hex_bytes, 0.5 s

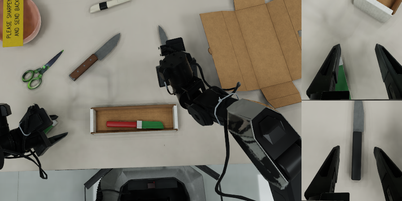R 56 839 269, -18 71 69, 97 1 24, 43. L -247 842 89, 58 74 35, 55 -4 -83, 48. Camera 909, 0 98 19, 100 0 0

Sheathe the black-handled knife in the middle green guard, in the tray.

80080080080080080097A6726CB6909C888B6747BD
